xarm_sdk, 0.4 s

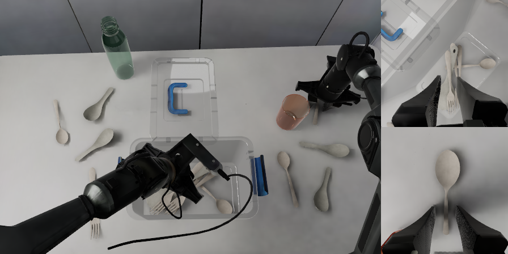R 458 -375 13, 0 1 -100, -30 -95 -1, 35. L 250 21 114, 27 -26 -93, -73 -69 -2, 23. Camera 45 10 834, 40 -2 -92, -5 -100 0
right.set_servo_cartesian([458.4, -374.9, 13.2, -179.7, 0.2, -17.3])
right.set_gripper_position(318)
left.set_servo_cartesian([250.5, 20.9, 113.6, -179.0, -22.2, -46.9])
left.set_gripper_position(212)

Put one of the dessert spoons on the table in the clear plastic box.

right.set_servo_cartesian([456.8, -374.4, 9.1, -179.8, 0.4, -16.9])
right.set_gripper_position(285)
left.set_servo_cartesian([265.7, 48.6, 165.8, -179.6, -20.9, -42.3])
left.set_gripper_position(328)
